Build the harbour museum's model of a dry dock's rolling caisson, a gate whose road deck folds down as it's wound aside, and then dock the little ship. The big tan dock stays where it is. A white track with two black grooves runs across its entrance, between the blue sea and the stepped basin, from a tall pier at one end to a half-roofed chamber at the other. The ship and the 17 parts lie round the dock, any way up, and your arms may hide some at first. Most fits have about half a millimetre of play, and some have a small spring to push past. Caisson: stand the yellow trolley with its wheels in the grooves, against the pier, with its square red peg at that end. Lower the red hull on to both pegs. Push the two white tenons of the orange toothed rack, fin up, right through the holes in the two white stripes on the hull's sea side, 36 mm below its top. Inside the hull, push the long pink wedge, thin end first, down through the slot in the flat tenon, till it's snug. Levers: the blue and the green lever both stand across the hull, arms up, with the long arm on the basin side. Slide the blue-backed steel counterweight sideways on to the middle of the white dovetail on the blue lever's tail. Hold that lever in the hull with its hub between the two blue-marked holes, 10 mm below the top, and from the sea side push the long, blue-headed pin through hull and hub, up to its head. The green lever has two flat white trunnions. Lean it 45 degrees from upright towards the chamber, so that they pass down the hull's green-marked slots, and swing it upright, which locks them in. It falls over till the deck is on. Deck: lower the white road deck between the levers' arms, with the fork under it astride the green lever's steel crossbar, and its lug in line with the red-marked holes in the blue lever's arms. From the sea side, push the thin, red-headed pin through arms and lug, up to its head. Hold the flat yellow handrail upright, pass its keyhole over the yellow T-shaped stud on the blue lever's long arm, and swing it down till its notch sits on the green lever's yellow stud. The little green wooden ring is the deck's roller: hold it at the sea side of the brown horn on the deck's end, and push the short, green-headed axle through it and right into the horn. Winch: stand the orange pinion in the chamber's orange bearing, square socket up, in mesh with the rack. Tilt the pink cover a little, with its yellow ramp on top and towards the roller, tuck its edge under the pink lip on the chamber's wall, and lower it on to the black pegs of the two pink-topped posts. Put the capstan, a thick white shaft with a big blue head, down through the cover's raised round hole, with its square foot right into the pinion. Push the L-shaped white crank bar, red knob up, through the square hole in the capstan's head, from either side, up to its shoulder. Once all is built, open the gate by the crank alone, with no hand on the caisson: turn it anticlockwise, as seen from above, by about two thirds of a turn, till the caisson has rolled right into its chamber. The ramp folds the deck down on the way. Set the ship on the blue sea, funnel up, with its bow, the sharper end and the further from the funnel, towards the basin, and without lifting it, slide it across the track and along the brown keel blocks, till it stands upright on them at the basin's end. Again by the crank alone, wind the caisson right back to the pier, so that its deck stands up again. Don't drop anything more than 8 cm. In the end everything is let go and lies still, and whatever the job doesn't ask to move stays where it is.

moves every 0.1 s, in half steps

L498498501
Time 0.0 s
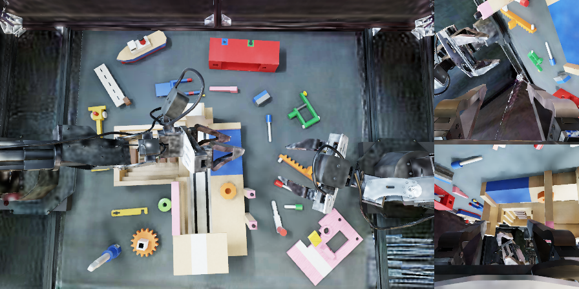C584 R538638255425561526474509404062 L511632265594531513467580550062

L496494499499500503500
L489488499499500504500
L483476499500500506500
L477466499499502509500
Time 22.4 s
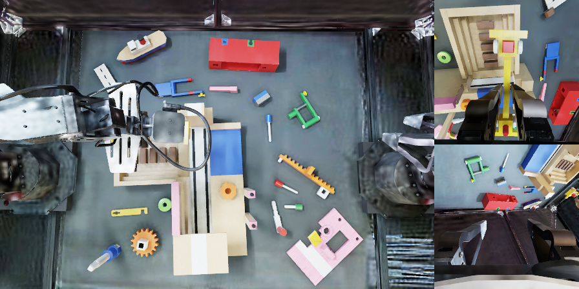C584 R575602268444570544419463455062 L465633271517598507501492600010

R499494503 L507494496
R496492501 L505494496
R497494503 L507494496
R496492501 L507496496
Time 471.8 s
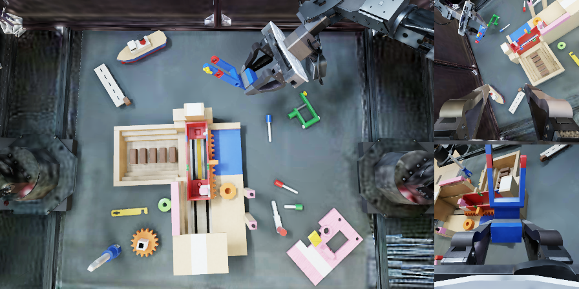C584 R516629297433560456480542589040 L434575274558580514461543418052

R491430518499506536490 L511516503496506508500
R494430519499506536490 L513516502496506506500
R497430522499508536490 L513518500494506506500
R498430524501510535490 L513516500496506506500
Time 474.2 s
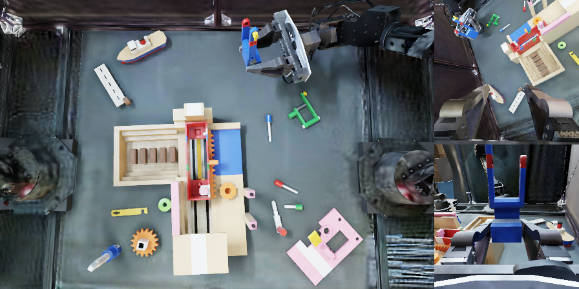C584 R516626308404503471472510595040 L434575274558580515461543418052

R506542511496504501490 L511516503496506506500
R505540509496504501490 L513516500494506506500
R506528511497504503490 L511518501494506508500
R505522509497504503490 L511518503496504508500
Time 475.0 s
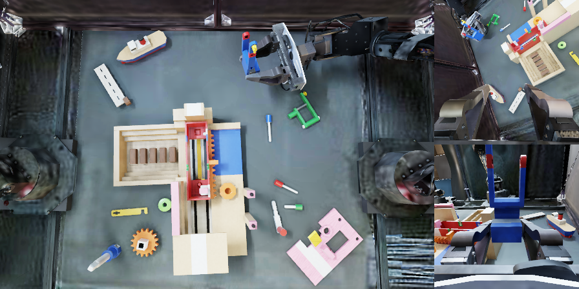C584 R517634307404503472473510596040 L434575274558580515461543418052

R504516511 L513516500496506506500
R503518509 L513516502496506506500
R505514509 L513516502496506506500
R505508509 L513516502496506506500
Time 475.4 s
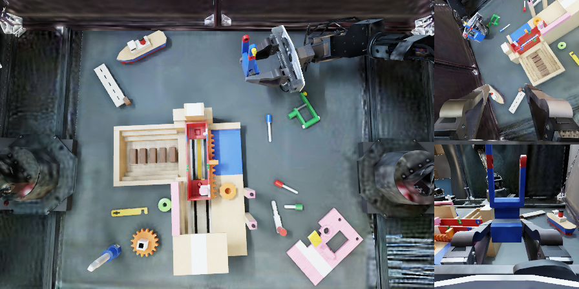C584 R517636307404503472473510596040 L434575274558580515461543418052

R503504509 L511518501496506508500
R503502509 L511518501496506508500
R503502509 L513518500494506506500
R503502509 L513516500494506506500
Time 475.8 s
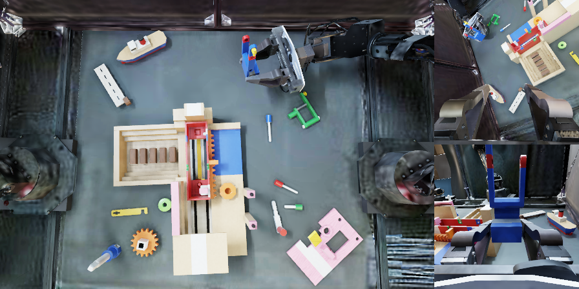C584 R517636307404503472473510596040 L434575274558580515461543418052

R503502509 L513518500494506506500
R503502509 L511518501496506508500
R503502509 L511518503496506508500
R503504508 L513516500496506506500
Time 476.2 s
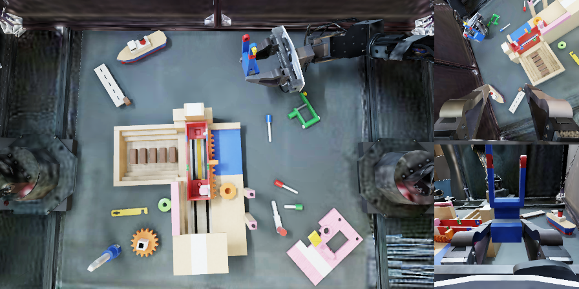C584 R517637308404502473473511596040 L434575274558580515461543418052

R503502508 L513516500494506506500
R502500506 L513516500494506506500
R502498506 L513516500496506506500
R502498506 L513516502496506506500
R501498504 L513516502496506506500
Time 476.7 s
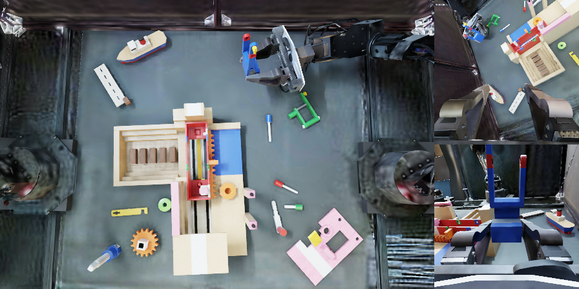C584 R517637308404502474474511596040 L434575274558580514461543418052

L511518501496506508500
L511518501496506508500
L513518500494506506500
L513516500494506506500
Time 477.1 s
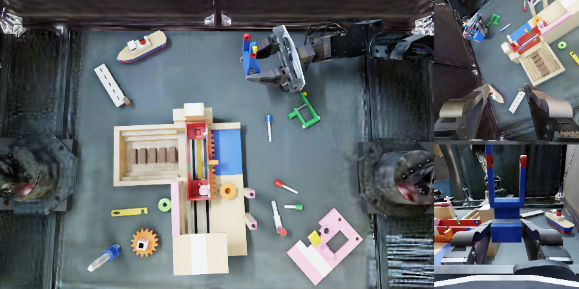C584 R517637308404502474474511596040 L434575274558580515461543418052

L513518500494506506500
L513516502496506506500
L511518503496506508500
L521518506500512506510
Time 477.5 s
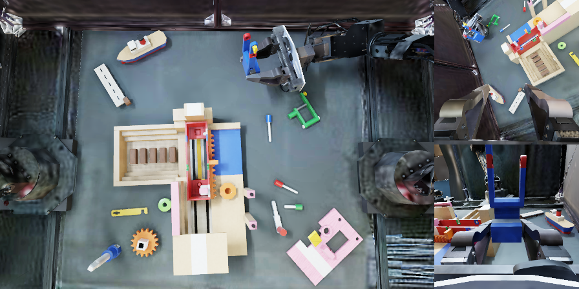C584 R517637308404502474474511596040 L434575274558580514461543418052

L529518511504520507510
L544520519509530508506
L554522524513536506500
L561520524516540505500
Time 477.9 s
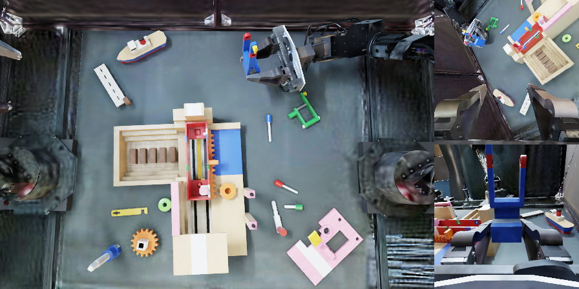C584 R517637308404502474474511596040 L439576278559580514450549429061

L563516525520542504500
L565518523520544504500
L565520523520544504500
L566522522520542504500
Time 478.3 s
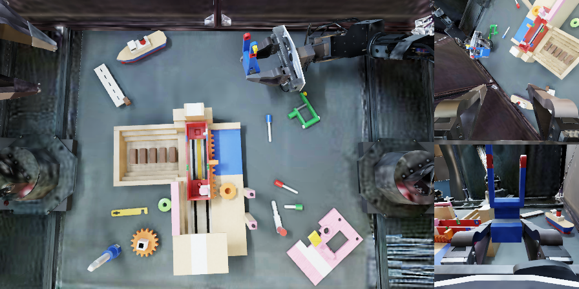C584 R517637308404502474474511596040 L448578283561578512436558450061

L566522522522542503500
L568522519524542502500
L566524520524542502500
L567524518524542502500
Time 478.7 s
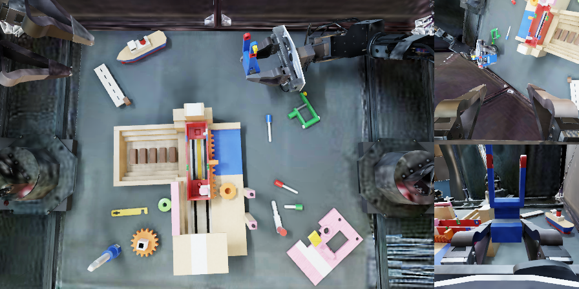C584 R517637308404502474474511596040 L457580288563577511427563475061

L567524518523542501500
L566526516525542500500
L566526516525540500500
L568530513526540502500
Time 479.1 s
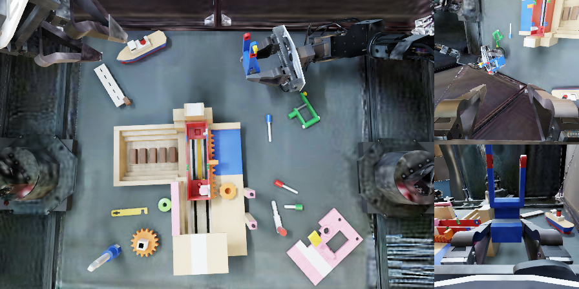C584 R517637308404502474474511596040 L466584293565575510424566502061

L566530514526540502500
L568530513528540501500
L568530513528540501500
L566532509528540501500
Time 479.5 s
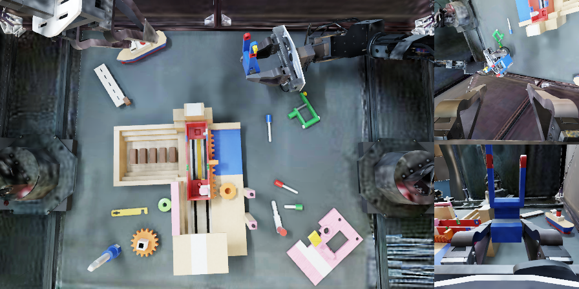C584 R517637308404502474474511596040 L475588298567574510427562529061

L566534509528540501500
L565532510530538501500
L566534509530538501500
L565536506530538501500
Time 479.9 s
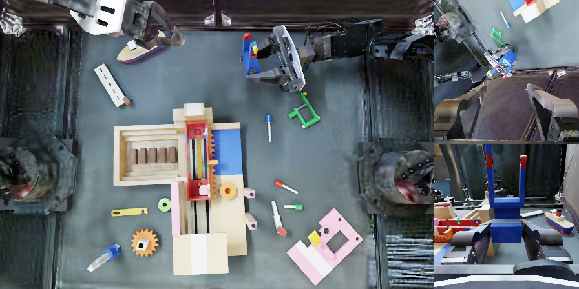C584 R517637308404502474474511596040 L484593302568572510435554554061

L565536506530538501500
L565538504530538501500
L565538504530538501500
L565540504532536500500
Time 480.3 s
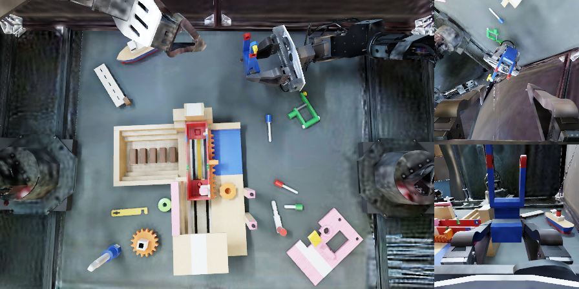C584 R517637308404502474474511596040 L492599306570571511447541575061

L564538502532536500500
L561538499530534501500
L560538497528532501500
L556536496525530500500
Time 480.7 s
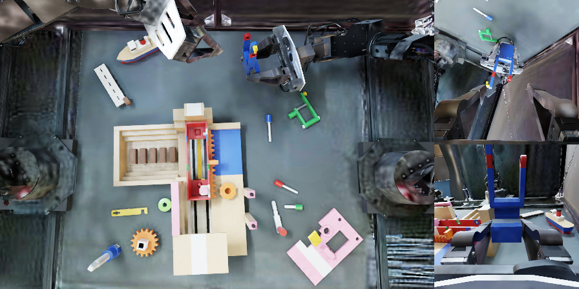C584 R517637308404502474474511596040 L500606309571569512461525589061

L552534493523528501500
L547530490519524500500
L546526487515518499500
L539522485511514501500
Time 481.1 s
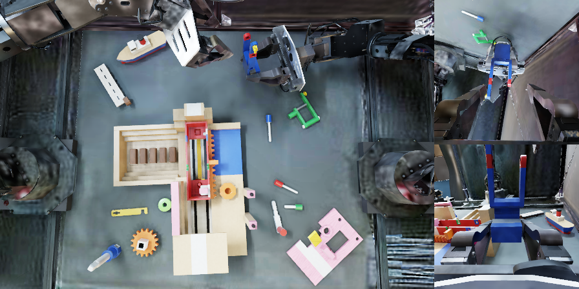C584 R517637308404502474474511596040 L505611311572568513469515594061

L537518483506512500500
L532516483504510501500
L530514483502508499500
L530512482502508499500
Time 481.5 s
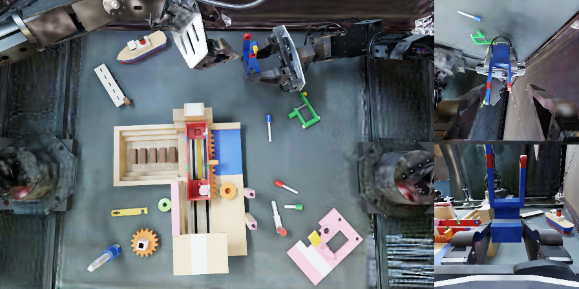C584 R517637308404502474474511596040 L508613312572568513471513595061

L527510480502508499500
L527508480502508499500
L529510480502506499500
L525508479500506500500
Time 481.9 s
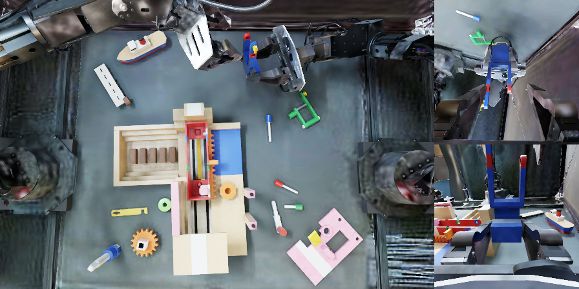C584 R517637308404502474474511596040 L510615312572568513471513595061

L522504478500508500500
L518502479500506500500
L516500480500506500500
L516500480502506499500
L516502480502506499500
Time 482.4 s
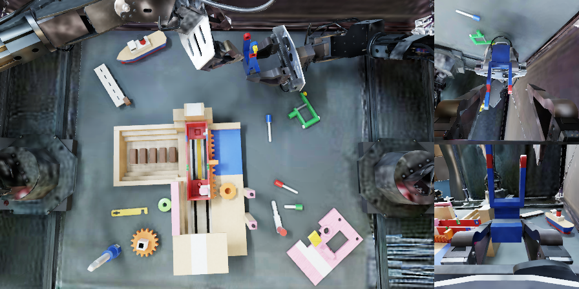C584 R517637308404502474474511596040 L510615312572568513471513595061

L516502478500506500500
L516502478500506500500
L514502478500506500500
L514502478500506500500
L516502478500506500500
L516502478500506500500
L514502478500506500500
L516502478500506500500
L514504478500506500500
L514502478500506500500
L519504475500508500500
L521506470500508500500
L520504470500508500500
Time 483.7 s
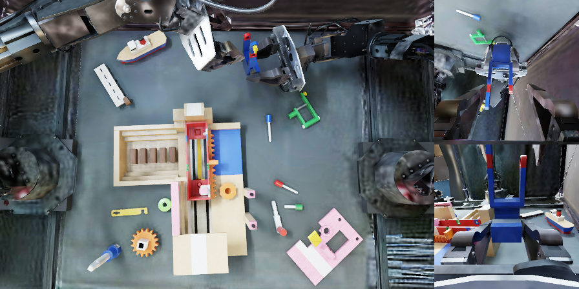C584 R517637308404502474474511596040 L511615311572568512472513595061

L518502473500508500500
L517502475500506500500
L516502478500506500500
L516502478500508500500
L516502478500508500500
L516502478500506500500
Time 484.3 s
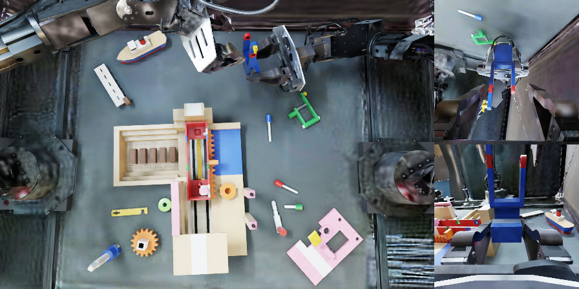C584 R517637308404502474474511596040 L511615311572568512472513595061

L516502480500506500500
L516502480502506499500
L516500480502506499500
L516502478500506500500
L516502478500506500500
L516502478500506500500
L516502478500508500500
L516502478500508500500
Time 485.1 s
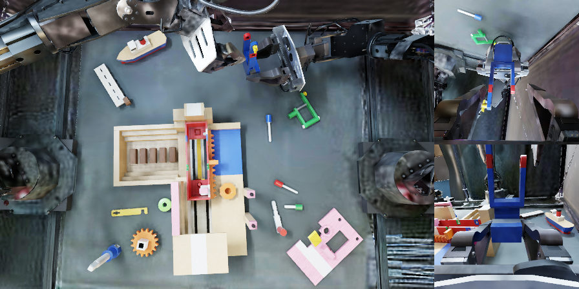C584 R517637308404502474474511596040 L511615311572568512472513595061

L516502478500506500500
L514502478500506500500
L514502478502506499500
L515502480502506499500
L515502480500506500500
